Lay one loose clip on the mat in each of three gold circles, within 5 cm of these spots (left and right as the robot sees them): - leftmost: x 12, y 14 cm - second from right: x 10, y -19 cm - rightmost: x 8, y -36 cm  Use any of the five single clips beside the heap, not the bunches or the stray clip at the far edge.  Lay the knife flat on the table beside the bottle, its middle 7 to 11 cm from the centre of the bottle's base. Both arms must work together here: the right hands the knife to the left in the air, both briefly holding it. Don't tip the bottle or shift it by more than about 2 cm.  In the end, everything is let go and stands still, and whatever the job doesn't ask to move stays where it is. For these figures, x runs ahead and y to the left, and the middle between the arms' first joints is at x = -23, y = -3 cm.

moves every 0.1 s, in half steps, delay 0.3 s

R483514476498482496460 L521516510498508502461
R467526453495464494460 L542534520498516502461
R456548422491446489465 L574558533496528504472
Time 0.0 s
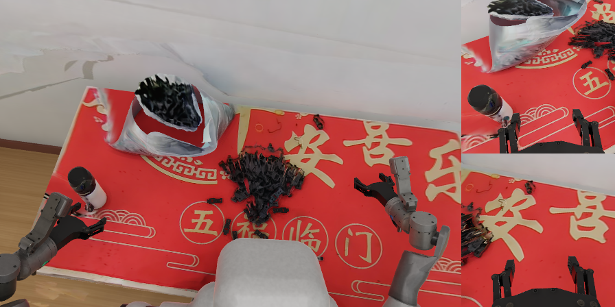C563 R605767368481557580598502521073e596758244 L416737329537559571588502453072e417727213

R446558405491436487484 L595574542494536505491e449466533
R443566395488430485494 L609582545494540505500e435460553
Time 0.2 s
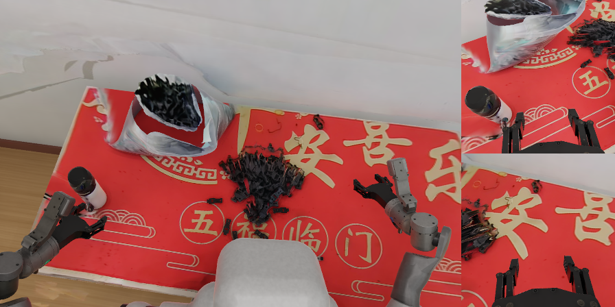C563 R601769364472558576594501534043e600756240 L419740331540560569585502448042e415727215

R441566398488430485500 L605590539491540507500
R441564400489430487500e587430485 L603590542491540507500
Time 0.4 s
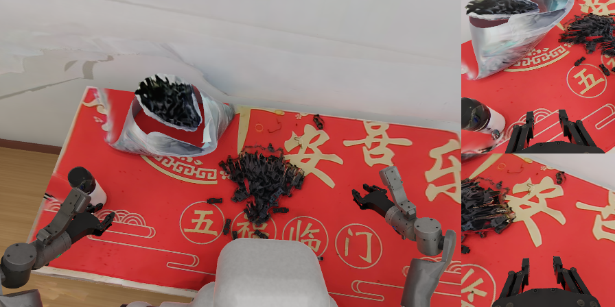C563 R595774355458561567583498555028e607752235 L429746336547561563578504438034e411725218

R439562398489428487500e587426501 L603586546493540507500
R445566393488428483500 L603586546492540505500
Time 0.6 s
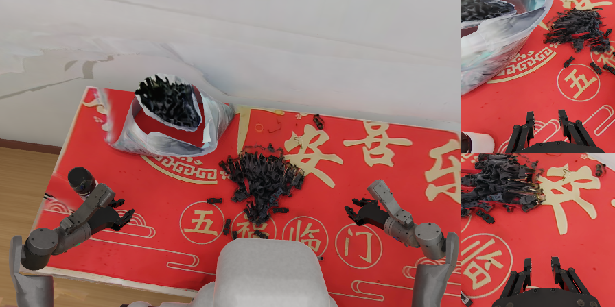C563 R589780345446566552567496575027e614747232 L439755340553564555569504428034e404721225

R439560396489428487500 L603586544493542507500
R449546419493440489500e546458539 L580568534495532507500
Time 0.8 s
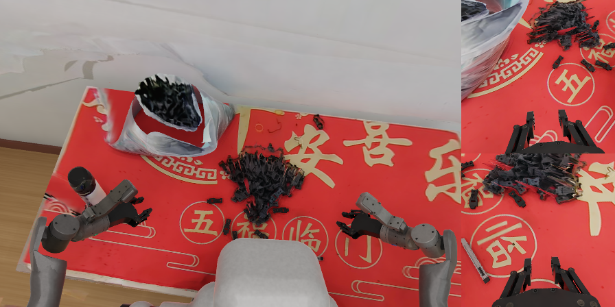C563 R582785335437570535545496589027e621741232 L449764345559567545558504419034e398718236

R474522461497470494500e543456528 L551556527495524509500
R482520466497474494500 L562568538495530511500e541610580
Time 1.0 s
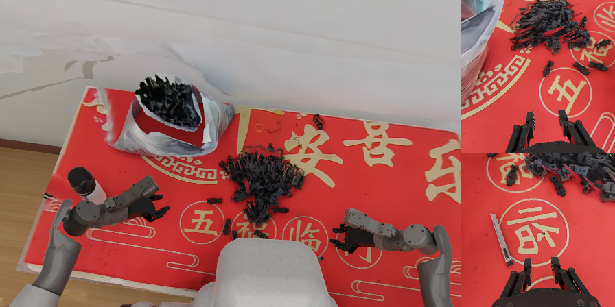C563 R576792324434574515521498598027e627736234 L461771349565568535546502411034e392711251

R485514475498482496500 L596578552497538506500e577666601
R493506491500494498500e522472518 L629582565496546504500e600658630
